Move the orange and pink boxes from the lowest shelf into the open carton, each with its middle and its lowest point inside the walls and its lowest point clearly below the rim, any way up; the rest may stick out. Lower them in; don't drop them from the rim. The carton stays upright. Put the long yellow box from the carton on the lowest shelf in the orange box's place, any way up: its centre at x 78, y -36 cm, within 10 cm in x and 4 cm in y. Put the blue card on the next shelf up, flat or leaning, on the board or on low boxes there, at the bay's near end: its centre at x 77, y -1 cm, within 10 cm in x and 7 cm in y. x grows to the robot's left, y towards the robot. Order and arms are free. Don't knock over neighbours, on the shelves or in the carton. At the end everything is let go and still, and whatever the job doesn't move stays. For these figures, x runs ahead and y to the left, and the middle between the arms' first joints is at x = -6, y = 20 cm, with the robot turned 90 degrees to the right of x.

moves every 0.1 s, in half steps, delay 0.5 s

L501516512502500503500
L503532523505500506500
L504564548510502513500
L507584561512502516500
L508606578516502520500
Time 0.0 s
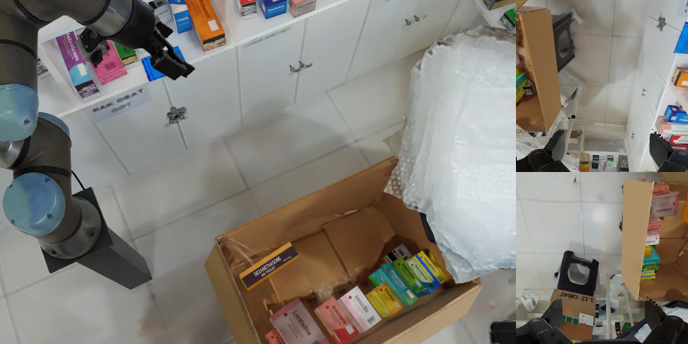C570 R550690201543588521455501589088 L464691376543588520454502589088

L509614582519502521500
L508620588520502522500
L508620588518502524500
L508620588518502524500
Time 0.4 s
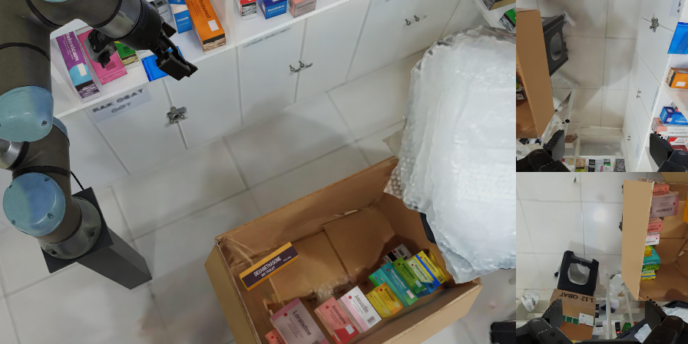C570 R550690201543588521455501589088 L464698381539589523455497589088

L507620586518502524500
L507620586518502524500
L508620588518502524500
L508620588518502524500
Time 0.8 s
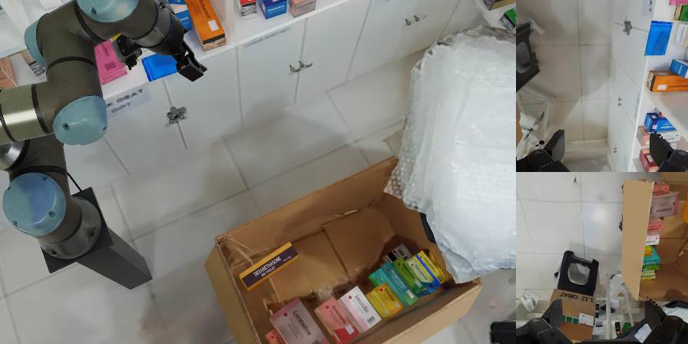C570 R550690201543588521455501589088 L466719396528590533457481588088

L508620588518502524500
L507620586518502524500
L505620588518504524500
L505620588518504524500
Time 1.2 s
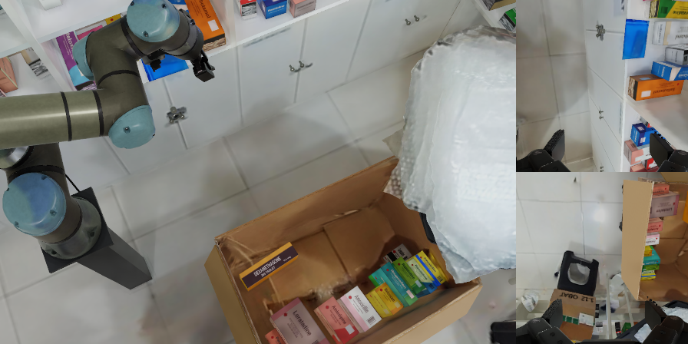C570 R550690201543588521455501589088 L467740412515589543462465586088

L506620589517502522500
L509618589519502521500
L508618588520502522500
L500606584516502520500
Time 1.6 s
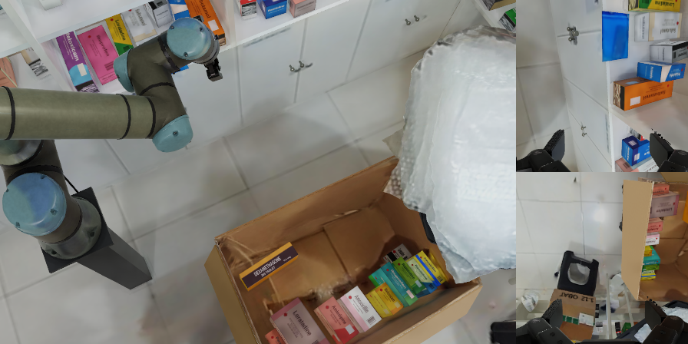C570 R550690201543588521455501589088 L469762428503585553470450581088

L494596581512502516500
L480576579506500508500
L474568577
L472548562
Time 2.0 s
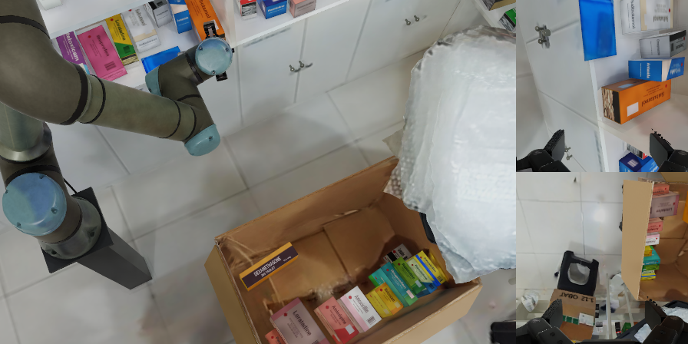C570 R550690201543588521455501589088 L470783443492578563479437575088

L480538546
L492518522
L497508510
hold
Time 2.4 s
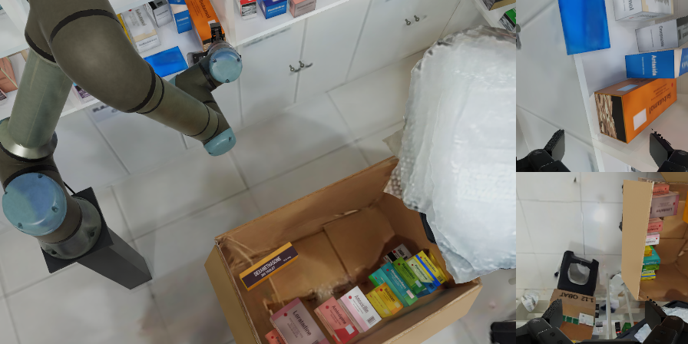C570 R550690201543588521455501589088 L468800458486572568486431571088

hold
L499504508492500499500
L494508515485500497500
L488510524476500496500
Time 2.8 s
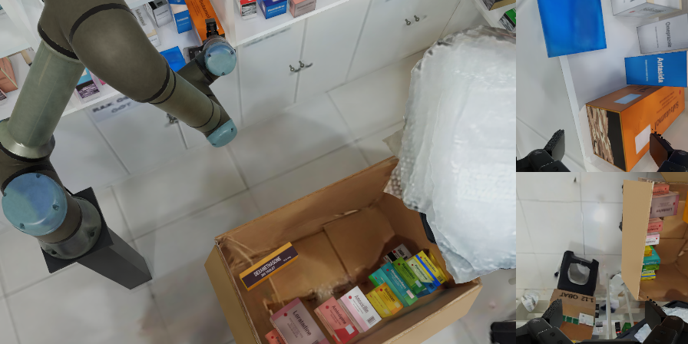C570 R550690201543588521455501589088 L465806465486572568486431570088

L487510525475500494500
L490510523478500494500
L494508518481500495500
L496506511490500497500
L496506508
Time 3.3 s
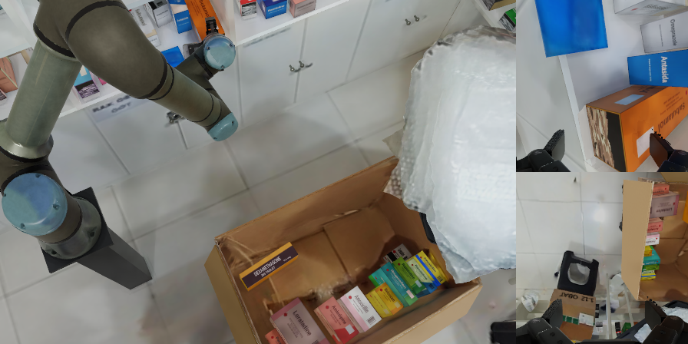C570 R550690201543588521455501589088 L464807467486576563485435575088

L497508502
L496512501
L503506488
L510504474
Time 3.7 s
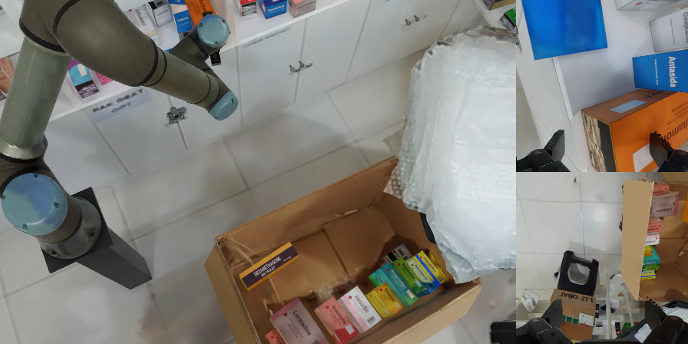C570 R550690201543588521455501589088 L463809470489584553483446583088

L516502459
L517500456
L515500458
L514500463
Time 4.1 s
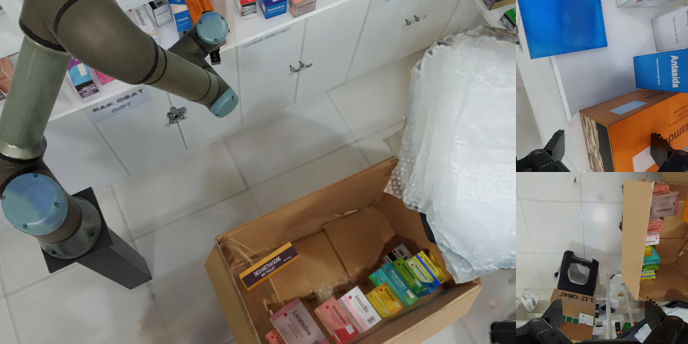C570 R550690201543588521455501589088 L463810471489585552483447583088

L509492475
L505482483
L501484494
L500490497
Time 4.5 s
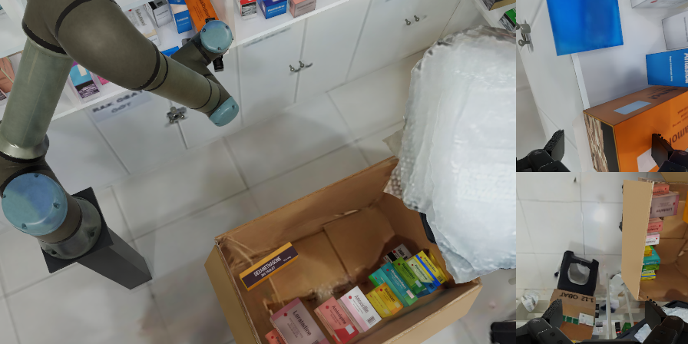C570 R550690201543588521455501589088 L465811465489585552483447583088

hold
hold
L500500500510502503500
L501502502520504502500
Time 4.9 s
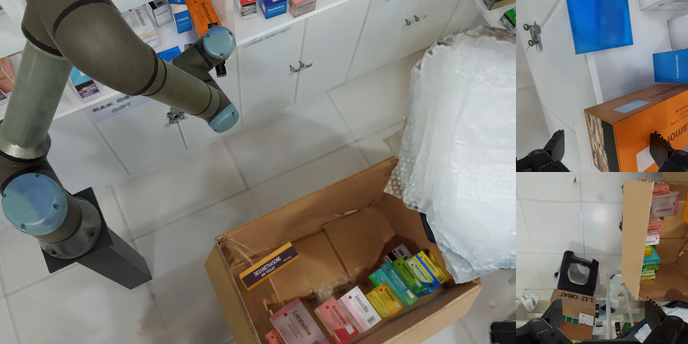C570 R550690201543588521455501589088 L467809460489585552483447583088

L502506503541508506500
L501508504552510508500
L500508503564510511500
L501506504566510509500
L500506503563510509500
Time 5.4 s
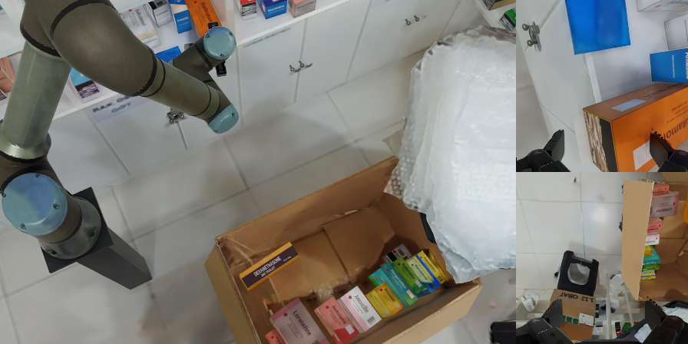C570 R550690201543588521455501589088 L467808460489583555484444581088

L499504506556512510500
L501502507548512506493
L500500510544512504493
L500498510541512501487
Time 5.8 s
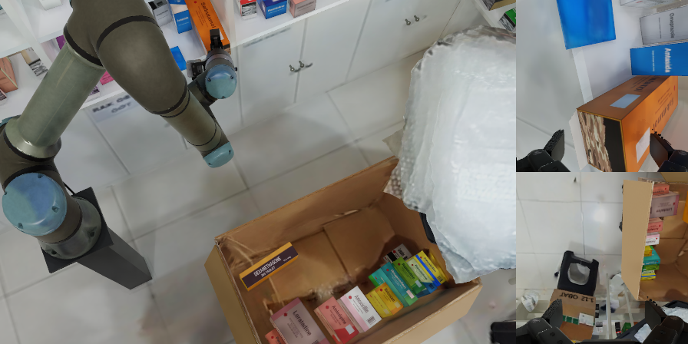C570 R550690201543588521455501589088 L468809461490560579491420559088

L500496510542512502494
L499498508535510503491
L496498508528508503500
L498500504514504502460
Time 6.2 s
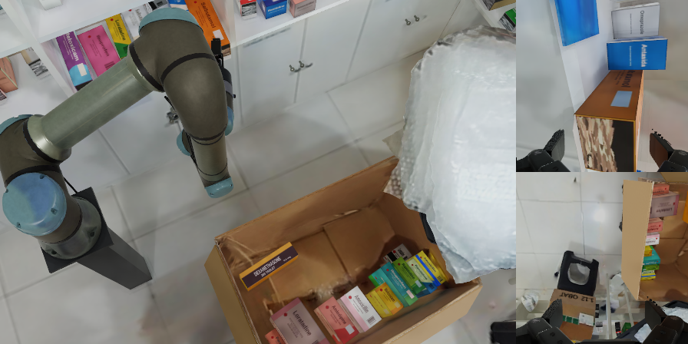C570 R550690201543588521455501589088 L468809463494528596498404528085

L498500501506502501460
L499502498500500500460
L499502498500500500460
L500500500500500500460
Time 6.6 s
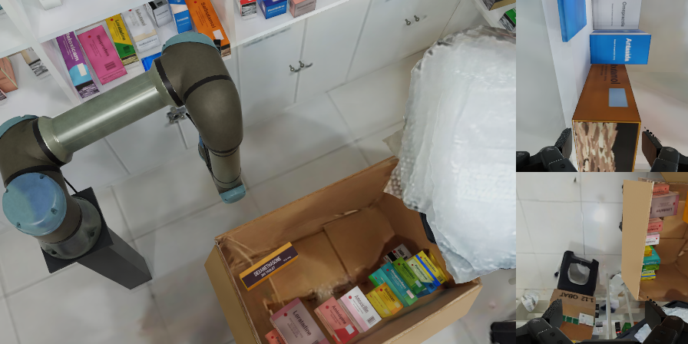C570 R550690201543588521455501589088 L469808464501504600500400504073

L498502501500500500460
L498502501500500500460
hold
hold
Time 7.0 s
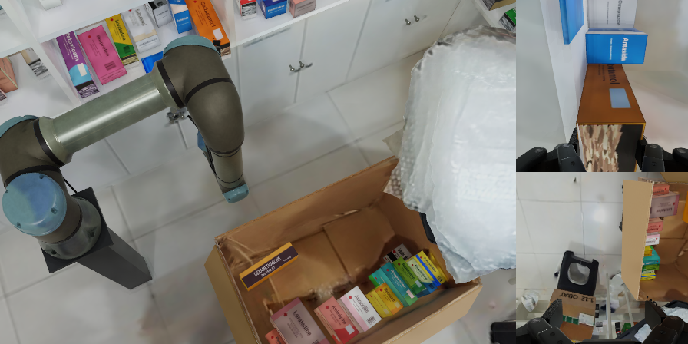C570 R550690201543588521455501589088 L468808465503500600500400500054

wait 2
L506490488
L510480474
L514472466
L514472469
L509482483
L505490491
hold
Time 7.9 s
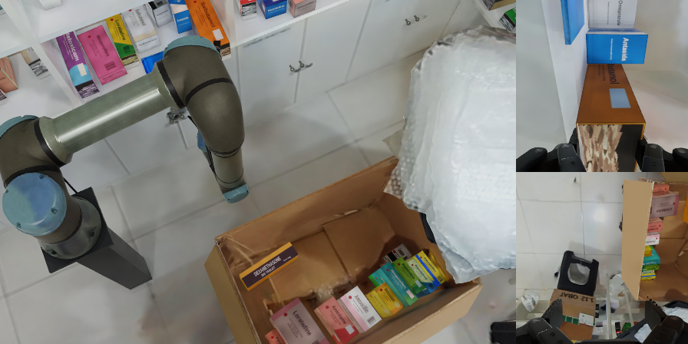C570 R550690201543588521455501589088 L469808464503500600500400500054

hold
hold
hold
hold
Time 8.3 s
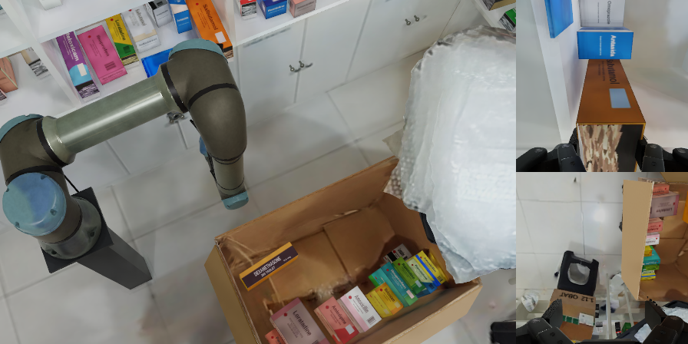C570 R550690201543588521455501589088 L470804459503500600500400500054

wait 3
L504484492492500496490
L508468484485500494490
L512444470476500488490
L516434462472500487490
L520424454468500482490
L523422452465500482490
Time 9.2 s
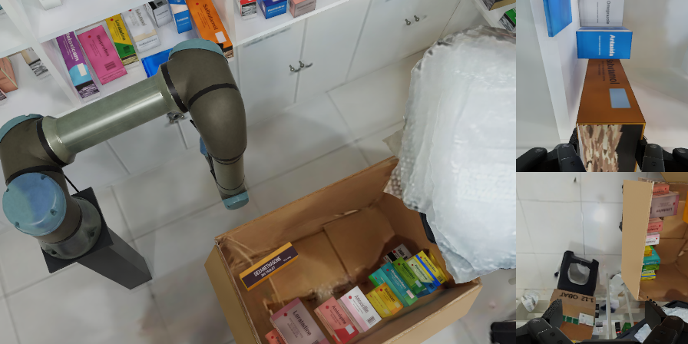C570 R550690201543588521455501589088 L471804459503500600500400500054

L527420443465500482490
L529418439466500483490
L533418431469500483490
L536418429469500483490
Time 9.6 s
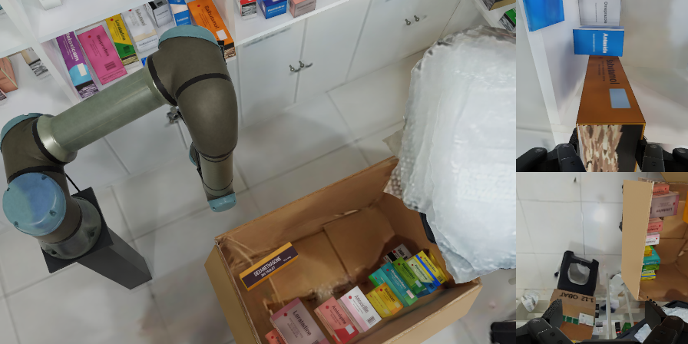C570 R550690201543588521455501589088 L473794453503515599493401515054

L540416421468500482490
L543412418466500483490
L545410409465500482490
L549408403464500483490
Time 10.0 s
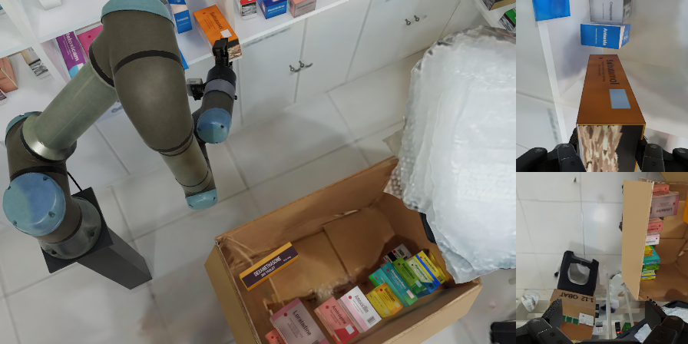C570 R550690201543588521455501589088 L478780443506535593483408536054

L555414396465500482490
L559420393466500483490
L562430388469500483490
L562432385469500486490
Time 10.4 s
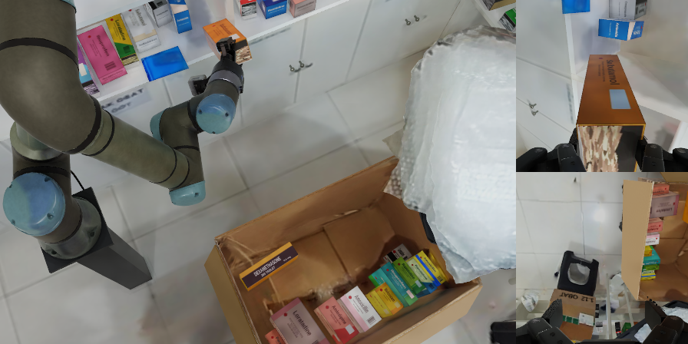C570 R550690201543588521455501589088 L485764429510553584474420553054

L566438383473500488490
L567442381474500490490
L569448380475498491490
L569450377475498491490
